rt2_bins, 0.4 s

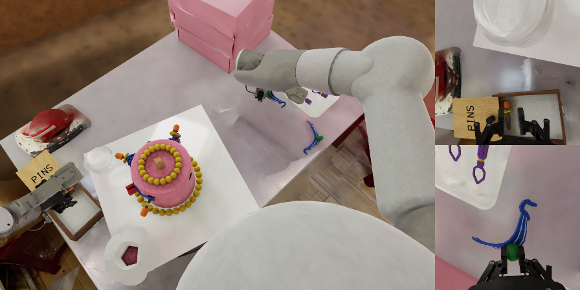R 544 -380 67, 14 -39 -91, -54 74 -40, 16. L 482 291 148, 45 -32 -83, -89 -26 -38, 19. Camera 108 37 897, 37 -19 -91, -47 -89 0

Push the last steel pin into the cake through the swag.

0 128 128 128 128 128 128 247 146 156 78 119 114 131 188
